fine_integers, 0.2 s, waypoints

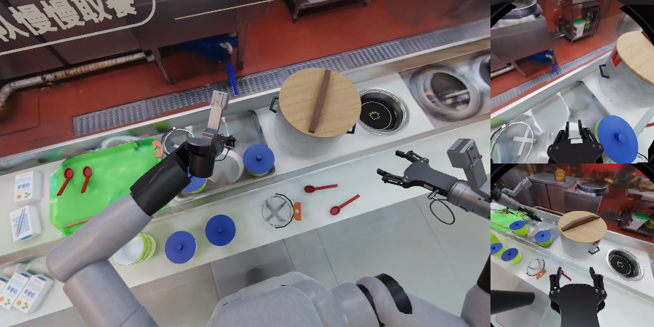R 262 -433 264, 76 30 -57, 38 -92 3, 70. L 544 -46 127, 50 -35 -79, -55 -83 2, 22. Camera 187 4 845, 32 -11 -94, -31 -95 0
26232,-43320,26397,-26007,-5315,-13657,7040,54442,-4570,12685,26837,-7987,9017,2226

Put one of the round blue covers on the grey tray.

26232,-43321,26397,-26007,-5315,-13657,7040,46801,-11418,14556,25126,-13223,6586,2204
